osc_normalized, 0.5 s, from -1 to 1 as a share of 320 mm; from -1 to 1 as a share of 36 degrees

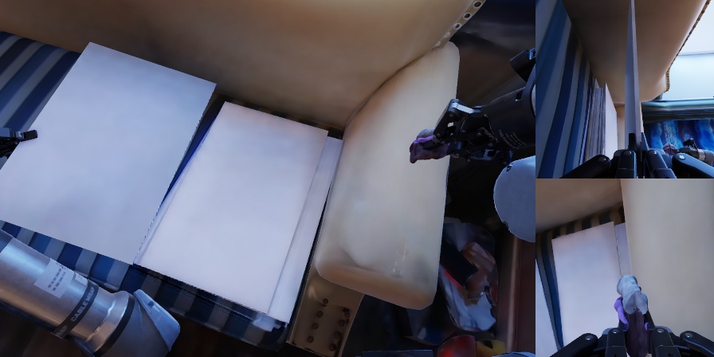R 399 -292 386, 21 37 -91, -45 -79 -42, 20. L 570 557 164, 34 -94 -5, -3 -6 100, 6. Camera 122 -2 875, 42 -2 -91, -2 -100 1

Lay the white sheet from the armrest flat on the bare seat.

[0.000, 0.000, 0.000, 0.000, 0.000, 0.000, 0.99, 0.003, 0.080, -0.072, 0.013, 0.002, 0.001, 1.00]
